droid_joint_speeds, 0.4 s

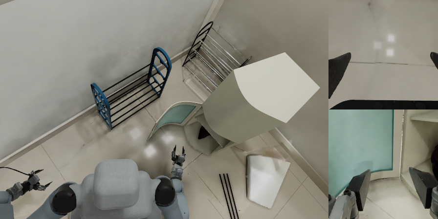R joints -119 69 42 109 29 19 8, 291 -439 266, 93 -26 -27, -26 -97 2, 53. L joints 124 -41 -56 -79 -25 -29 56, 147 452 173, 46 -59 -67, -79 -62 0, 100. Camera -11 -6 1804, 35 -20 -91, -7 -98 19

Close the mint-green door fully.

[0.16, 0.10, -0.46, -0.02, -0.43, -0.19, 0.09, 0.21, 0.00, 0.00, 0.00, 0.00, 0.00, 0.00, 0.00, 0.00]
